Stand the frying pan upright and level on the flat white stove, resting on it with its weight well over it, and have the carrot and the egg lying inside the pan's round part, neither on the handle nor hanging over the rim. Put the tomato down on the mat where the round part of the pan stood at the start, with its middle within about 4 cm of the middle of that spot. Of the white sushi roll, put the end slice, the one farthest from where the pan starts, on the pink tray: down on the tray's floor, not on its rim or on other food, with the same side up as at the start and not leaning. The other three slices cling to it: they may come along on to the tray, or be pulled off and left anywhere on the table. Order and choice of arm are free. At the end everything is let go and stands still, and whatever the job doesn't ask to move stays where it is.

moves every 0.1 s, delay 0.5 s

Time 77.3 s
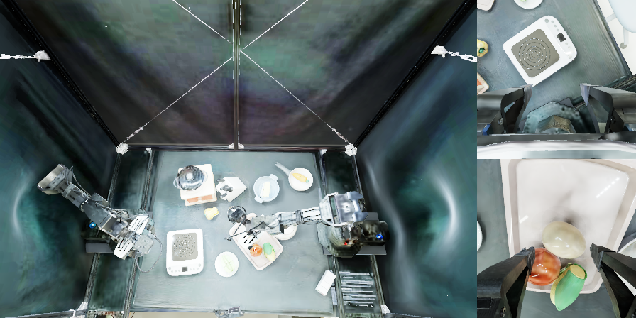C564 R516805303500600499570500572062 L417760289533593483547500588063

R500504500
R501502500
hold
hold
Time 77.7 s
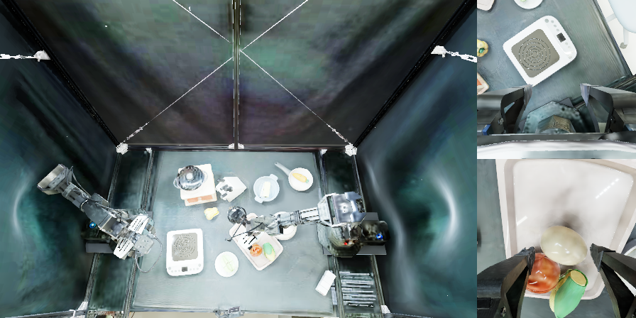C564 R516807303500600500570500572062 L417760289533593483547500588063

hold
R500500500500499500495
R500499501500499500495
R500499500500499500492
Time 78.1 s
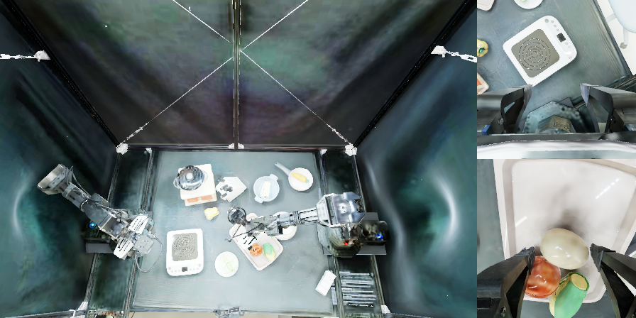C564 R516808303501600500569500572062 L417760289533593483547500588063

R500500500500500500492
R500499501500500500492
R500500500500500500492
R500500500500500500495
R500500500500500500495
R500486500500500500506
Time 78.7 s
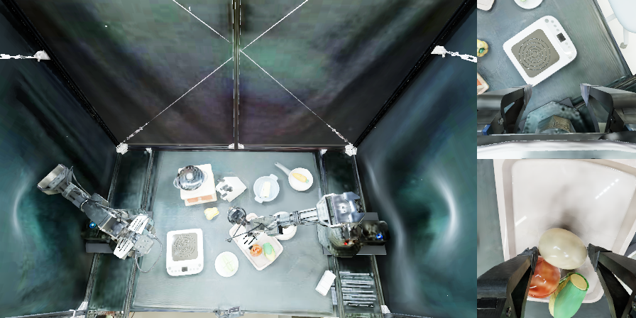C564 R516808303501600500569500572054 L417760289533593483547500588063

R500474501
R500455507500499501500
R498440513500497503500
R500447525499497504500
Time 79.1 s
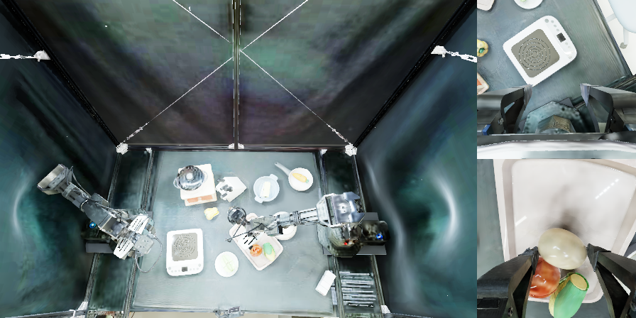C564 R516808303501600500569500572054 L417760289533593483547500588063

R504459534499499503500
R505467539500500503500
R502476526
R504481527500499503500
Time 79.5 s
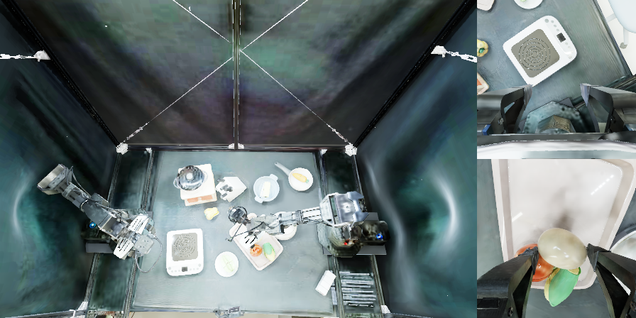C564 R519799304504600500567497574054 L417760289533593483547500588063

R508484531500498503500
R512484539500499503500
R510489530
R514493528500500501500
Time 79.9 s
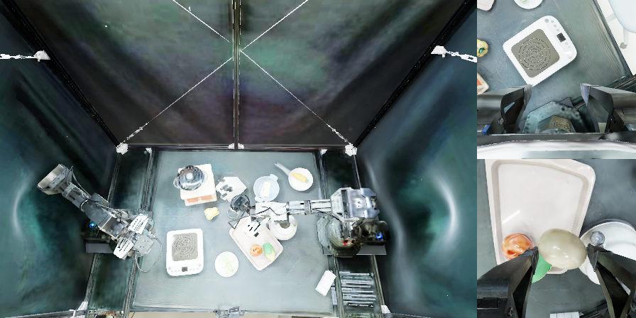C564 R522789315504600499566498575054 L417760289533593483547500588063

R518494529500498501500
R522494537500498501500
R515495528
R517496526
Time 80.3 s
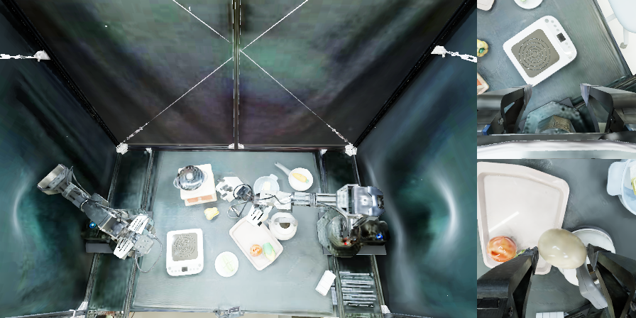C564 R525785325501600499564500577054 L417760289533593483547500588063

R521497527500498501500
R525497533
R518497526
R519497523500500502500
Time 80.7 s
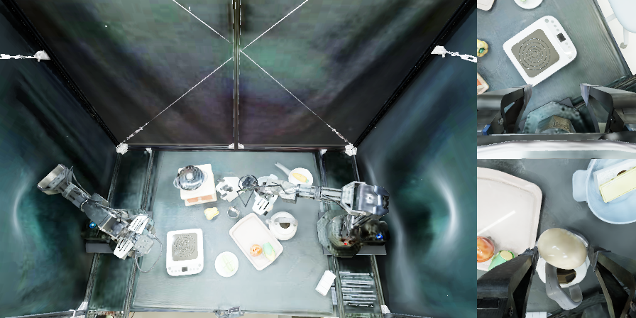C564 R531785335502600499561500579054 L417760289533593483547500588063

R523498523500498501500
R529498529500498501500
R521498523
R522499521
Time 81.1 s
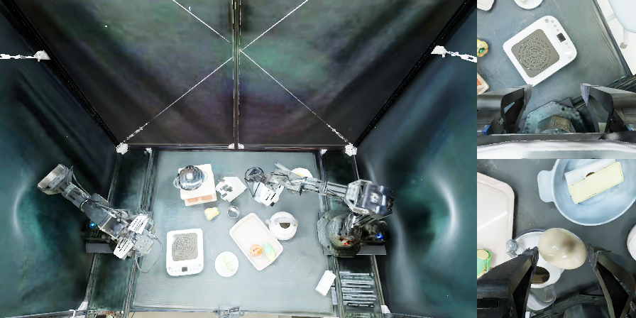C564 R538785344502600499560500580054 L417760289533593483547500588063

R526500521501499502500
R533501526501499501500
R524500520
R524503517500500501500
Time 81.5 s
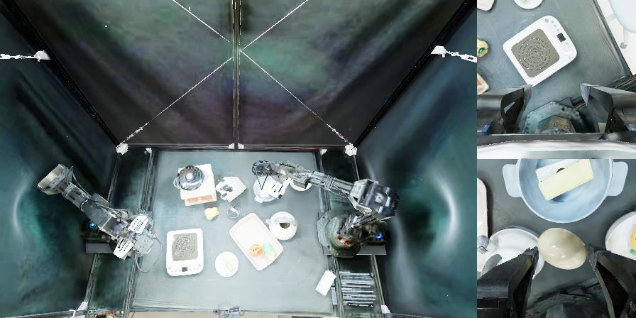C564 R546785352502600498557500582054 L417760289533593483547500588063

R527507517500498501500
R534509521500499501500
R525506516
R518511511500500501500
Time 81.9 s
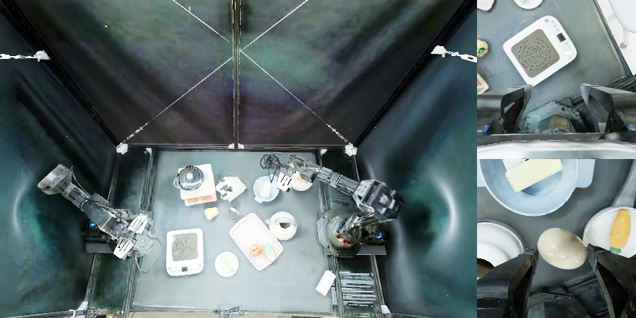C564 R555786359501600499555500583054 L417760289533593483547500588063

R514515508
R514518507
R513518507
R511515505
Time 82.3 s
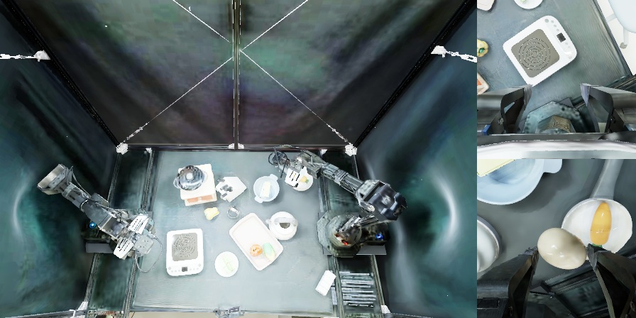C564 R565789365501600499553501585054 L417760289533593483547500588063

R506513503
R504512501
R502512500
R502511501
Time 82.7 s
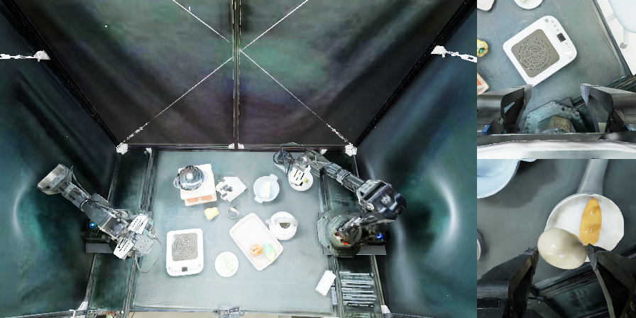C564 R569794367500600500551500586054 L417760289533593483547500588063

R501510500
R502510500
R501508500
R501506500
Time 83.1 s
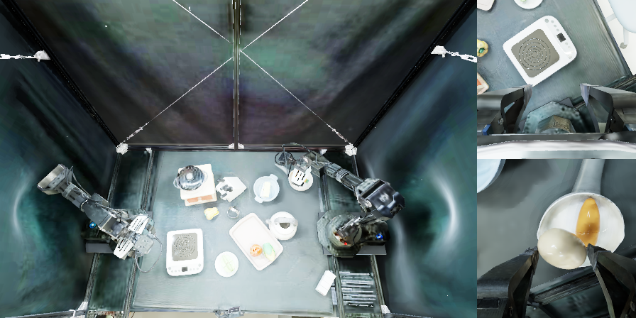C564 R570798368500600500551500586054 L417760289533593483547500588063

R502504500
R502503499
R502503500
R502502500
